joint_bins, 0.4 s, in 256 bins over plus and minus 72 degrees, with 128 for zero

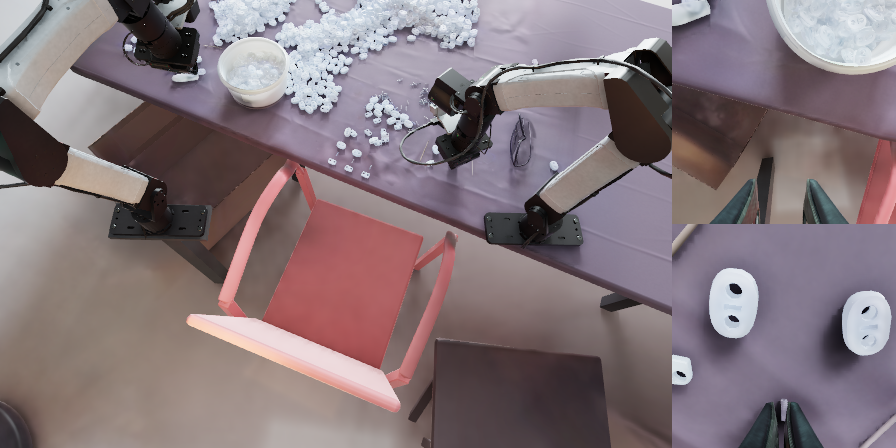R joints 45 87 43 -46 0 19, 156 -244 13, -1 -1 -100, 43 -90 0, 7. L joints -23 73 74 -74 -4 -14, 241 312 205, 29 -5 -96, -14 -99 1, 22. Camera -316 11 812, 37 1 -93, 3 -100 0

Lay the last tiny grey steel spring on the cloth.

128 123 128 128 128 128 0 128 128 128 128 128 128 58
